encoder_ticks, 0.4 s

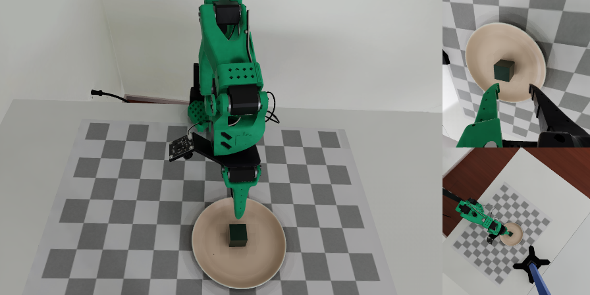R joints -10 -19 36 58 -3, 193 35 61, 26 5 -96, -96 -11 -26, 33. Camera 415 -10 469, -61 4 -79, -3 100 7
1931,1829,2457,2709,2019,33

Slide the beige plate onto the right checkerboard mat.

1930,1570,2715,2610,2043,25
